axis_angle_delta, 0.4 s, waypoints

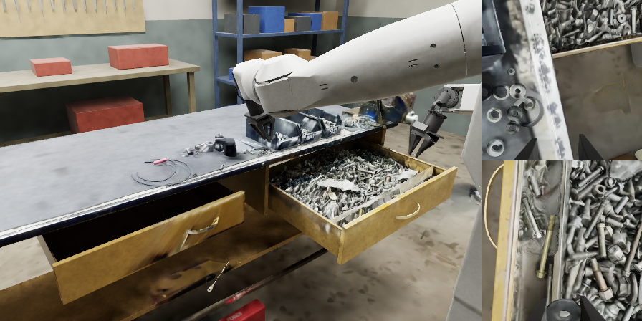R 438 -293 -2, 14 38 -91, 98 9 19, 21. L 700 171 77, -19 -30 -94, -97 19 13, 26. Camera -175 888 479, 75 -52 -40, -57 -82 0

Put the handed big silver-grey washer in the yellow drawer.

right position: -1.0 -5.2 -7.0; rotation: -0.88 0.41 -0.26 24.5; gripper: 1.6
left position: 7.7 3.8 -2.8; rotation: 0.78 -0.51 -0.37 26.9; gripper: 2.6
